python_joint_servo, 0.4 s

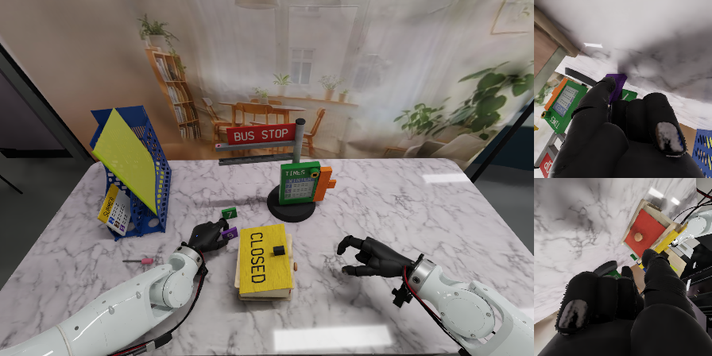R joints -118 -37 85 -103 -12 -25 5, 339 -207 125, -3 97 -24, -98 2 17, 37, tips 13 -113 201, 16 -163 199, -3 -121 122, 12 -123 89, 27 -118 103. L joints 75 -50 -32 -82 18 10 26, 471 113 24, 31 -80 -52, 92 38 -4, 7, tips -3 132 209, -14 146 195, -22 118 121, -8 119 114, 8 117 107. Camera 90 -12 704, 68 0 -73, 0 -100 0
right.servo_j([-2.055, -0.651, 1.483, -1.802, -0.206, -0.435, 0.085])
right.gripper.move(0.037)
right.move_thumb(0.013, -0.113, 0.201)
right.move_index(0.016, -0.163, 0.199)
right.move_middle(-0.003, -0.121, 0.122)
right.move_ring(0.012, -0.123, 0.089)
right.move_little(0.027, -0.118, 0.103)
left.servo_j([1.306, -0.875, -0.550, -1.434, 0.314, 0.172, 0.447])
left.gripper.move(0.007)
left.move_thumb(-0.003, 0.132, 0.209)
left.move_index(-0.014, 0.146, 0.195)
left.move_middle(-0.022, 0.118, 0.121)
left.move_ring(-0.008, 0.119, 0.114)
left.move_little(0.008, 0.117, 0.107)

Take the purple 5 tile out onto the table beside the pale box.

right.gripper.move(0.040)
right.move_thumb(0.013, -0.114, 0.200)
right.move_index(0.017, -0.162, 0.199)
left.servo_j([1.306, -0.879, -0.547, -1.431, 0.318, 0.170, 0.452])
left.gripper.move(0.003)
left.move_thumb(-0.004, 0.132, 0.210)
